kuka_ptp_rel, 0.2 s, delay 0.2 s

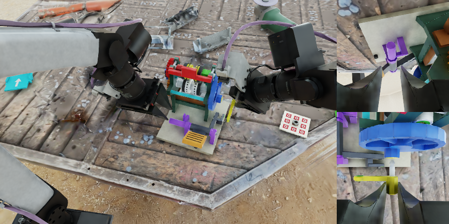R joints 29 87 50 -9 -21 -47, 325 -79 99, 40 63 -66, 91 -22 34, 16. L joints -23 92 62 -45 13 -98, 280 103 91, 15 -30 -94, 94 -24 22, 27. Camera -82 1 558, 61 15 -78, 15 -99 -8

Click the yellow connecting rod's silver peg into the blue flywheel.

R: PTP_REL {A1 0.07, A2 0.06, A3 0.02, A4 0.05, A5 0.09, A6 0.10}
R: GRIP(0.0)
L: GRIP(26.5)
